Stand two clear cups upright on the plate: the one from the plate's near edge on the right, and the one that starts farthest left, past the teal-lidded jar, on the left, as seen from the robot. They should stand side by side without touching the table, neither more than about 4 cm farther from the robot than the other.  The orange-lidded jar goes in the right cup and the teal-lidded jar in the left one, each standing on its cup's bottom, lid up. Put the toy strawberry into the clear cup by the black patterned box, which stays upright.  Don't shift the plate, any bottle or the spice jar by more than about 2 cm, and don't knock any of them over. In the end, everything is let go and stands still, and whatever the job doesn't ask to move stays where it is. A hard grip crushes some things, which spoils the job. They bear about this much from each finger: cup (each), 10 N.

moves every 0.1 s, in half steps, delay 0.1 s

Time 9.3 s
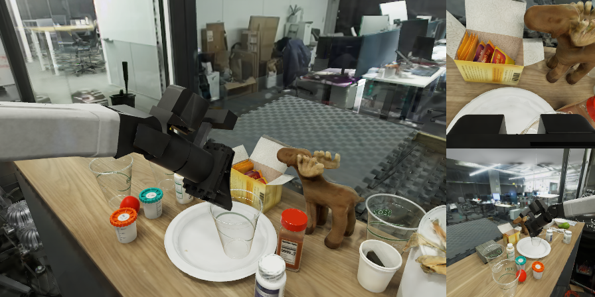C526 R503588360564566540568477430007

R504510494
R504510494
R504510496
R504510496
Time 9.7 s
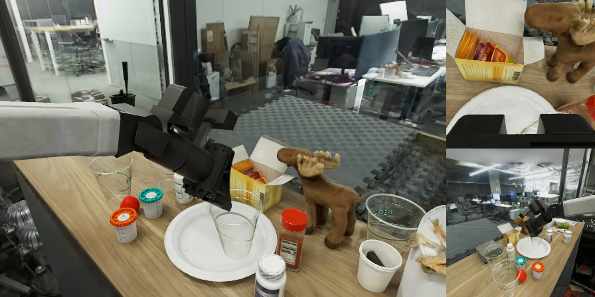C526 R503588360563566540568477430007

R504510496
R502510496
R502510496
R502510496
R502508496
R502508496
R502508496
R502508496
R502510496
R502508498
R502508496500500500518
R502508496500500500518
R500504498500500500509
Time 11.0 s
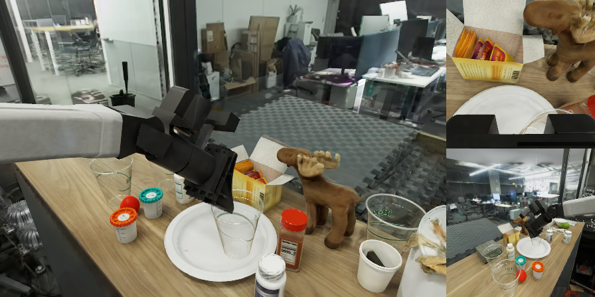C526 R504593358562569537568477430027

R494472512504498496500
R490450524508496492500
R492450520508496492500
R494450518508496492500
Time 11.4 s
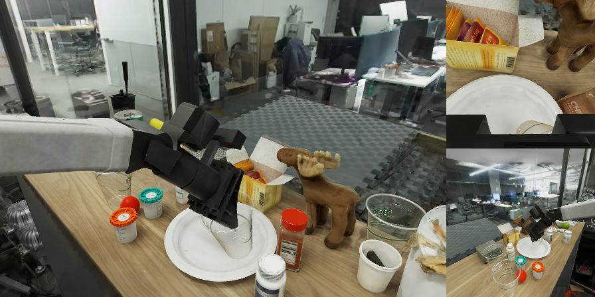C526 R505596357561570536567477430024

R486404512512498490500
R478358502514498486500
R456340493514498488500
R436348487510500490500
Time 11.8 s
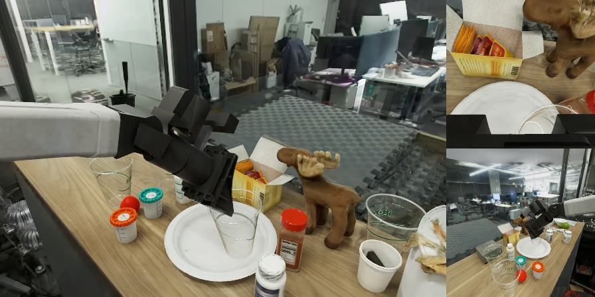C526 R501581358564565541568478430024

R402404500506492496500
R380456516502482498500
R365498533498476502500
R361510541498474502500
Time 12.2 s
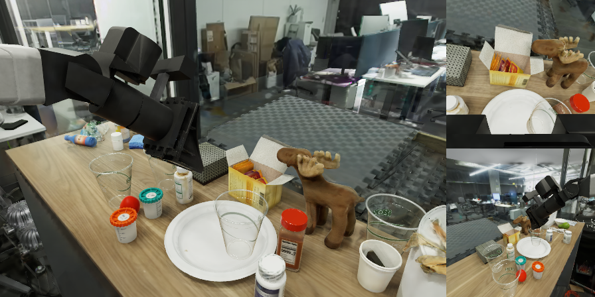C526 R483566361562562549573478435024

R363506543500476500506
R367494540502476498506
R371486538504478498505
R373486536504478496500
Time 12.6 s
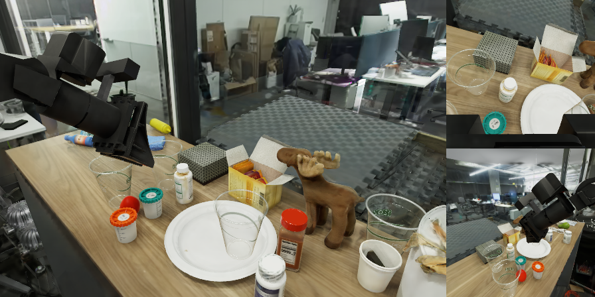C526 R459568370552562559583478449029

R373490536504480498500
R371494536502480498500
R383488532504482498500
R394482528506484498500
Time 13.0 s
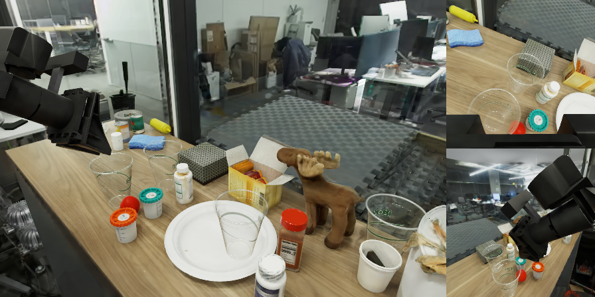C526 R433566380542560568590479463029

R426512521498490498500
R450546517490494500500
R480550508490500500500
R498548504490502500500
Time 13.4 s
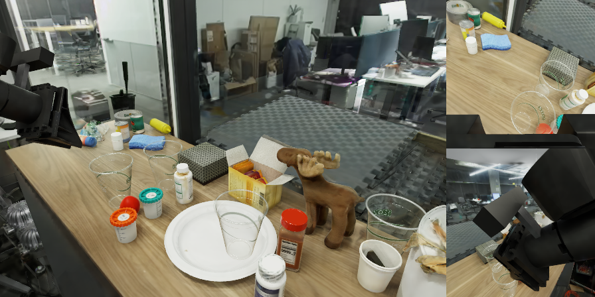C526 R423566383538559571592479469029

R506544500490504500500
R508540500492504500500
R508540500492504500500
R508540500490502500500
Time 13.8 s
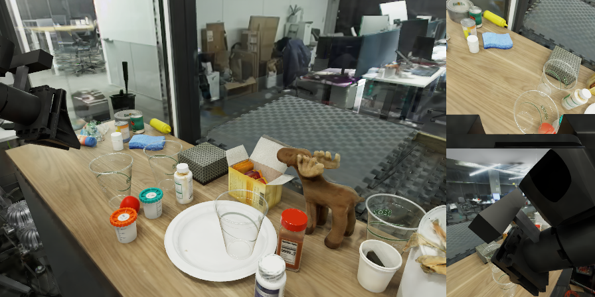C526 R423567383539559571592478468029

R506536498492502500500
R504524498
R504508496
hold
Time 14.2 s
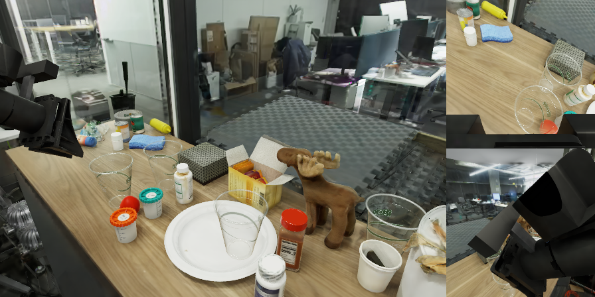C526 R423571383539562568592477468029

hold
R506494522
R509486546504500500500
R513496568502500500500
R515502576500500502500
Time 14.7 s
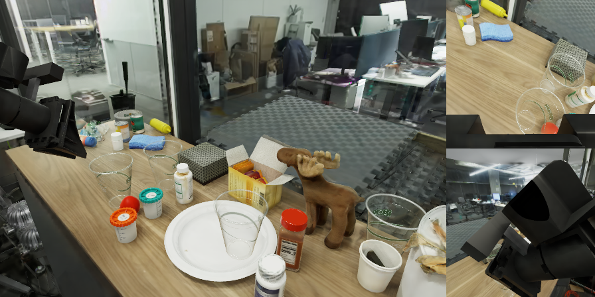C526 R424574388539563567592477468029

R521518568
R525536558502500502500
R523554530498500502500
R516562516496500502500
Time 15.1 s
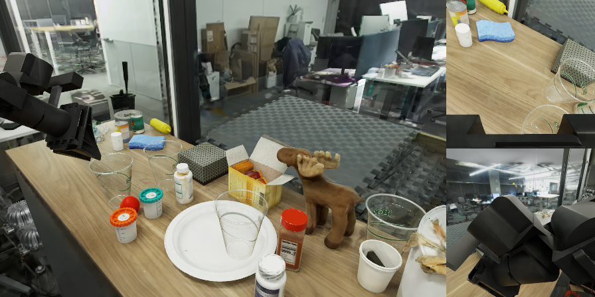C526 R427583395539566564592476468029

R510544512
R508536508
R506526504
R504518500
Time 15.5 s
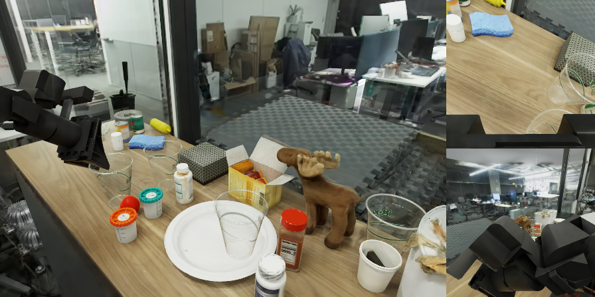C526 R429588397540566564591476467029

R500510500
R498506500
R498508500
R500506500
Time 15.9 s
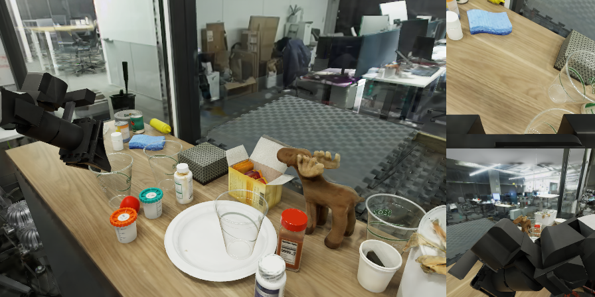C526 R429589397540566564592477467029

R500504500
hold
hold
hold
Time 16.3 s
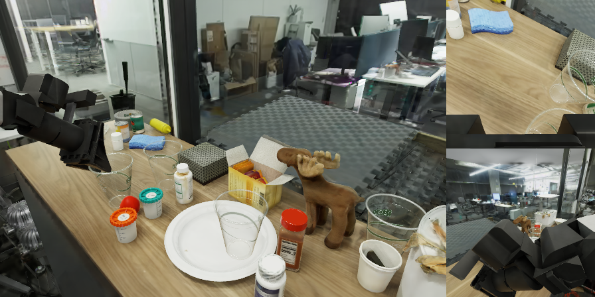C526 R429590397539567564592477468029

hold
hold
hold
R500500500500500500478
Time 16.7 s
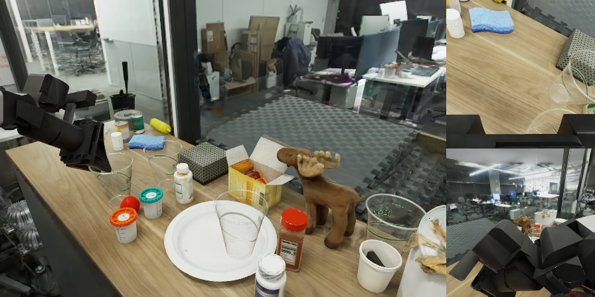C526 R429590397539567564592477469029

R500500500500500500478
R500500500500500500490
hold
hold
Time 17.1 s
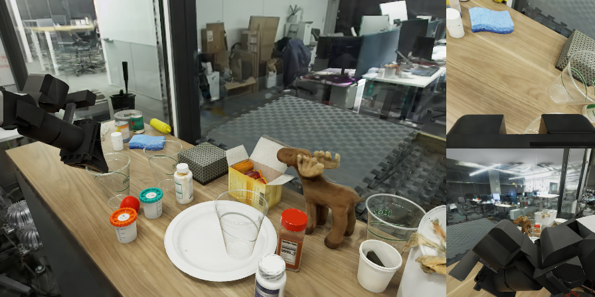C526 R430590397539566564592476469007

hold
R500436508510502500500
R500374514520502498500
R506338510522504498500
R514306510526506498500
